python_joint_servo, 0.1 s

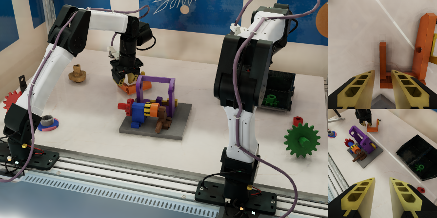R joints -10 69 68 -63 -35 -49, 270 -251 229, 44 51 -74, 75 -66 -1, 27. L joints -21 138 118 -66 -12 -69, 461 160 38, 15 17 -97, 75 -66 0, 31. Camera -816 -344 756, 82 23 -52, 27 -96 0
right.servo_j([-0.171, 1.197, 1.181, -1.104, -0.607, -0.861])
right.gripper.move(0.027)
left.servo_j([-0.374, 2.405, 2.058, -1.146, -0.206, -1.199])
left.gripper.move(0.031)

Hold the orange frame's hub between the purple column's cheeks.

right.gripper.move(0.028)
left.servo_j([-0.365, 2.414, 2.038, -1.112, -0.201, -1.188])
